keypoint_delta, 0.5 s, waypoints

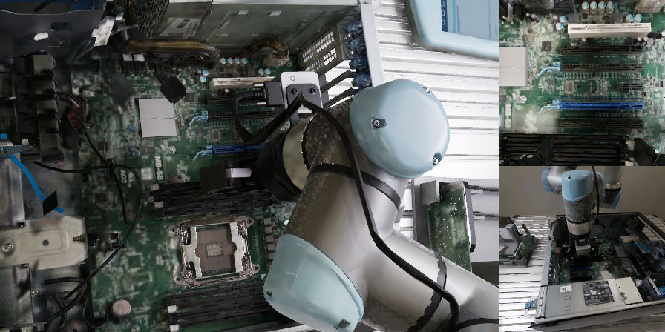R 254 711 113, -6 100 0, 99 6 13, 86. Camera 745, 33 93 17, 94 -34 0

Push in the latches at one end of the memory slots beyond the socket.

R503493500495499499504500501
